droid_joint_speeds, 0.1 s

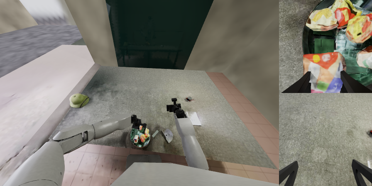R joints 6 -8 1 98 1 -41 0, 590 -278 294, 78 -7 -63, 3 -99 15, 89. L joints 37 38 -85 -83 -8 19 48, 411 72 135, -11 -28 -95, -94 35 0, 39. Torso joints -65. Base. Camera 158 60 1028, 63 1 -77, 1 -100 0

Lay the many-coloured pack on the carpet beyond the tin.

[0.00, 0.00, 0.00, 0.00, 0.00, 0.00, 0.00, 0.00, -0.08, 0.13, 0.20, 0.11, 0.22, 0.03, -0.14, 1.00, 0.000, 0.000, 0.000, 0.00]
